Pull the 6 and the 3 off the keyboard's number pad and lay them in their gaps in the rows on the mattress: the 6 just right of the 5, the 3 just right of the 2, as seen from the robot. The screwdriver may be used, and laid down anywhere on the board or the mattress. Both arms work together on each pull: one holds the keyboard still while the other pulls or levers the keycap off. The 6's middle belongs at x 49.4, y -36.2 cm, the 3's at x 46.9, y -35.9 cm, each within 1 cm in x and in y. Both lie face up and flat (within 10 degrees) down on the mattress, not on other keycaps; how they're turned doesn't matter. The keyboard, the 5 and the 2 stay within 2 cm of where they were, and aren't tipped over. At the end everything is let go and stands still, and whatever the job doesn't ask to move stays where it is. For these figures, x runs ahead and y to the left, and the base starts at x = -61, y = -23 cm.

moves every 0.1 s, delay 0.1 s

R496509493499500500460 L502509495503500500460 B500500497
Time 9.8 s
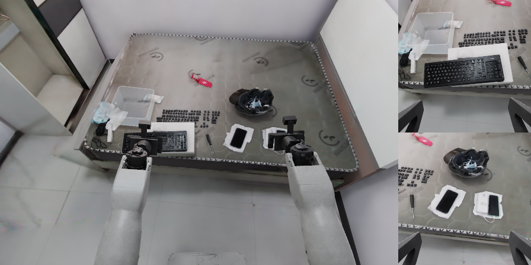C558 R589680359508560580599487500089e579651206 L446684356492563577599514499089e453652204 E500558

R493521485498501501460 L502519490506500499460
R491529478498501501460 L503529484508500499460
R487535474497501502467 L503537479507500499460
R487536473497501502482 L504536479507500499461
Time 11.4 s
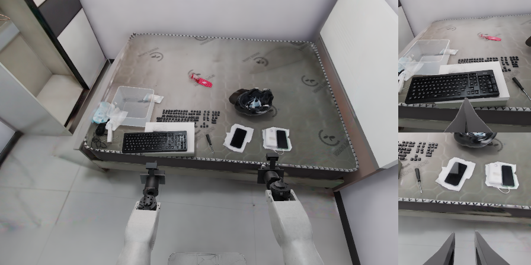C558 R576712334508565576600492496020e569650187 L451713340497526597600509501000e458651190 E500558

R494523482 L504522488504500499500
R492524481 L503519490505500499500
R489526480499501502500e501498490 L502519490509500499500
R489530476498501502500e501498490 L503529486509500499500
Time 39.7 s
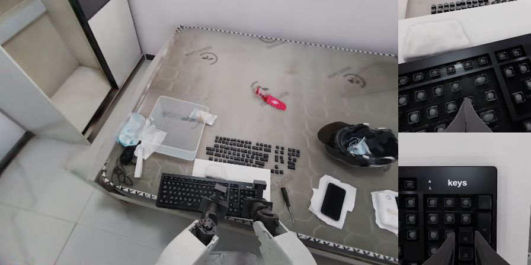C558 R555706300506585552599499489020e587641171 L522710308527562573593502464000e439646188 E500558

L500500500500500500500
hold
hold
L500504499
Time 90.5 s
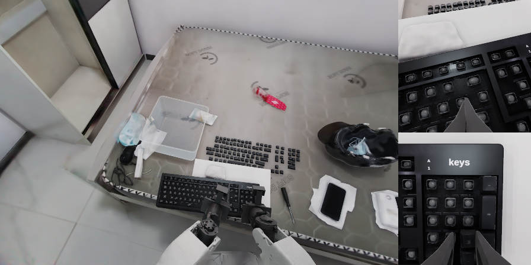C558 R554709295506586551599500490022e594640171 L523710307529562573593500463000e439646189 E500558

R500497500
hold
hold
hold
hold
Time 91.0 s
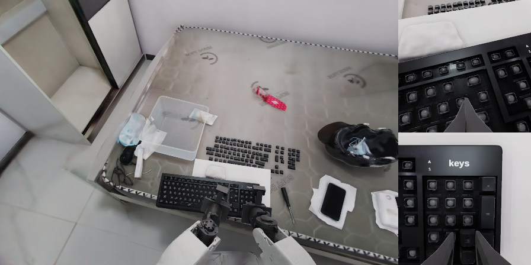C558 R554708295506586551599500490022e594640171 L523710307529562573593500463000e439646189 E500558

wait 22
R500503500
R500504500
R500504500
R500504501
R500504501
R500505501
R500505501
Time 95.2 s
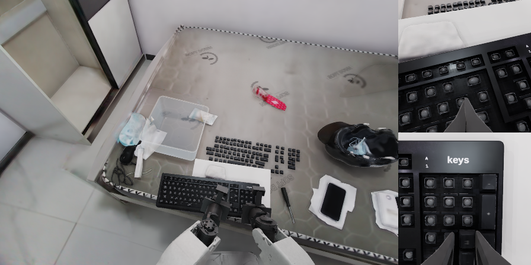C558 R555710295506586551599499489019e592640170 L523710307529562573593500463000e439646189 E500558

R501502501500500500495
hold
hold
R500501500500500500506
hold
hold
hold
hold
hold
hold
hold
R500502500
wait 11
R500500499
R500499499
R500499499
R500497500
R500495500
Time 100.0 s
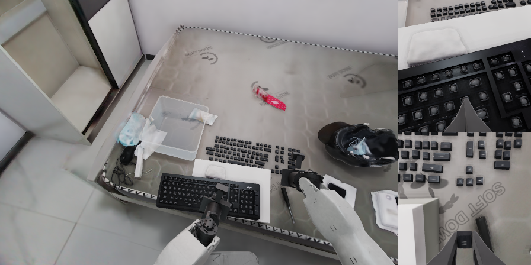C558 R597705327508590543598500482016e616639199 L522704307528563572593501463000e437645188 E500558

R528511524498501500500e534487532 L498488499
R537509526e531486533 L498488499
R540506529500502498500 L498488499
R533509526499502499500 L497489498
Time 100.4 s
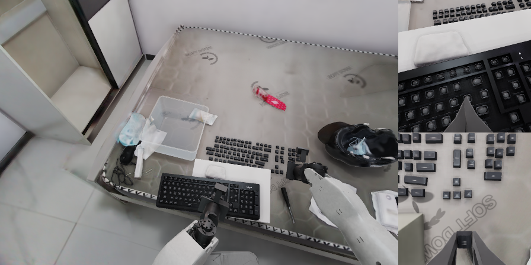C558 R610710337508591540598500481016e625635212 L520701306528564572593501463000e435644186 E500558

R527514523e514491530 L497489498
R523517522498501501500e515490531 L497490498
R530516523 L497490498
R537514526499503498500 L497489497
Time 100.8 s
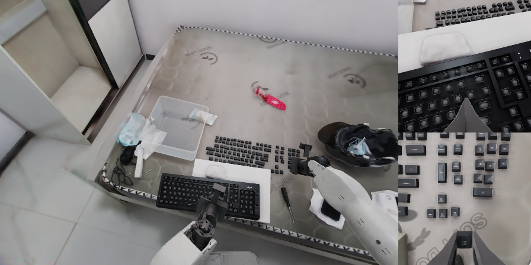C558 R615717343506593537598502480016e628633221 L519698304528564572593501463000e433643185 E500558

R529518523 L496489497
R519523518499501500500e500495530 L497490498
R512524514e498496527 L498491499
R513518512499501500500 L498492499
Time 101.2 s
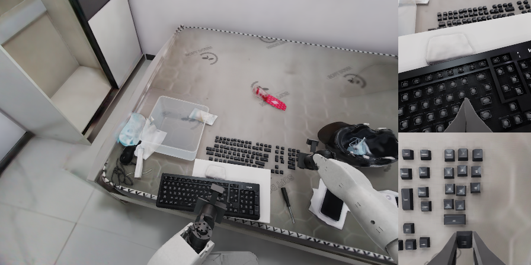C558 R626725351508593536598500478016e628631232 L517696303528564572593501463000e431642183 E500558

R514513512 L499492499
R508511511 L499493499
R503507507500501500500 L501494500
R500508504 L500495501
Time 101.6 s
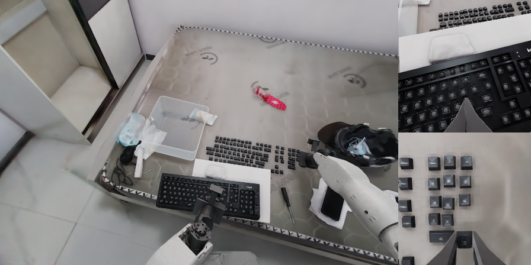C558 R632730355509593535597500476016e627630239 L516694302528564572593501463000e430642182 E500558

R500509503e500498511 L500495501
R502509504e501497511 L500494501
R505505506499500500500 L501494501
R509504506 L501494501
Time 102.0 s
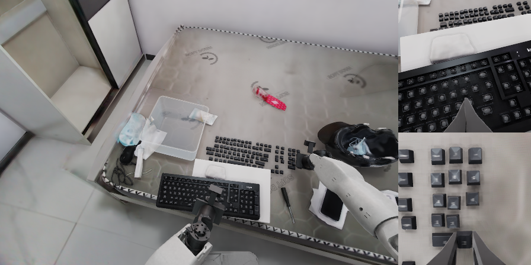C558 R630734355507594534597501477016e626630242 L516694302528564572593501463000e429641182 E500558

R505505506 L500494501
R502505504 L500495501
R499505501 L501496501
R497503501 L502496501
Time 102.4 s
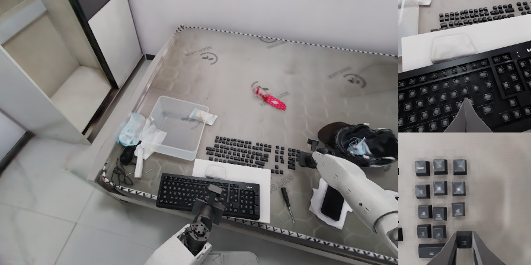C558 R634734356509594534597500476016e625629244 L515693302528564572593501463000e429641182 E500558

R498502501 L502496501
R499502501 L502497501
hold
hold
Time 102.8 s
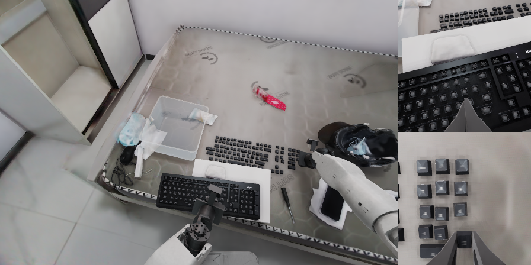C558 R634734357509594534597500476016e625629245 L516693302528563572593501463000e429641182 E500558

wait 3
R499504500
R498507501
R497507501
R497507501
R498507502
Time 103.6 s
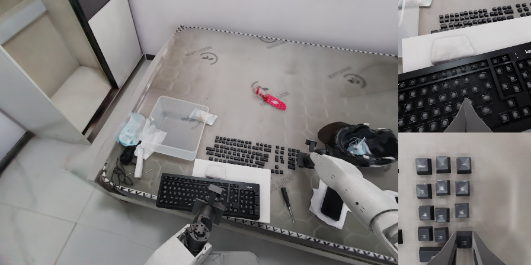C558 R633736357508594534597500476016e623629246 L516693302528563572593501463000e429641182 E500558

R499506501
R499506501
R499507500
R500506500
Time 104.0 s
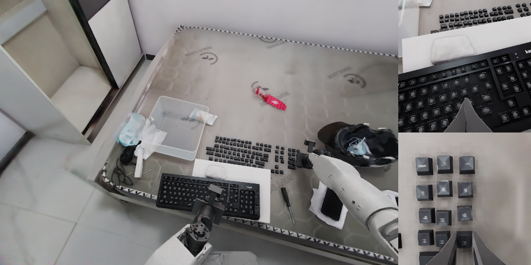C558 R633739357509594534597500476016e622630247 L516693302528563572593501463000e429641182 E500558

R500505500
R500504500
R500502500
hold
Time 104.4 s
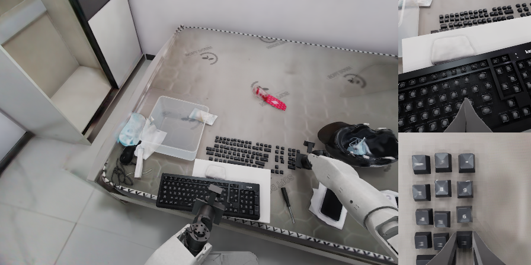C558 R633740357509594534597500476016e621630248 L516693302528563572593501463000e429641182 E500558

hold
R501502500
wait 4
R502501499500500500514
R503500498500500500506
R505500498
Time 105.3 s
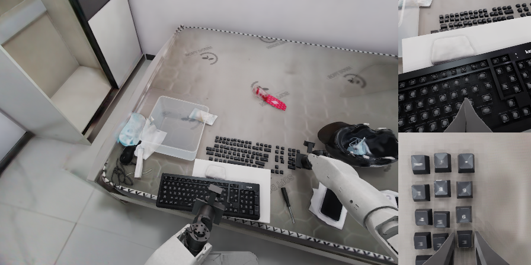C558 R633740357509594534597500476022e621630248 L516693302528563572593501463000e429641182 E500558

R506501497
R506497498
R505494497
R503488497
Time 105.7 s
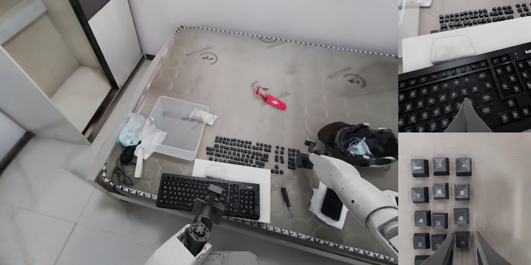C558 R633738358509593535597500477022e622629247 L516693302528563572593501463000e429641182 E500558

R503486493
R503482491
R502479490
R501469487
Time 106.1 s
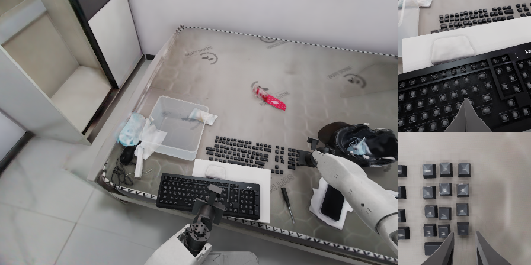C558 R633729357509593535597500476022e628628241 L516693302528563572593501463000e429641182 E500558

R500461485
R501476488e522490483
R503495492e512493494
R504505494
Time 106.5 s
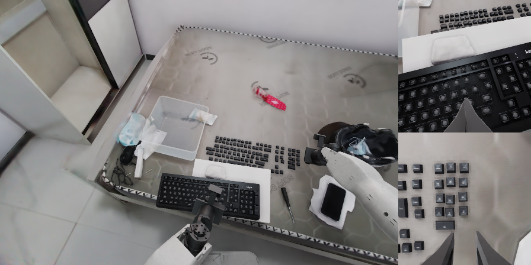C558 R633718353508593534597500477022e635625235 L516693302528563572593501463000e429641182 E500558

R499502499
R499502499
R500502500
R501502500
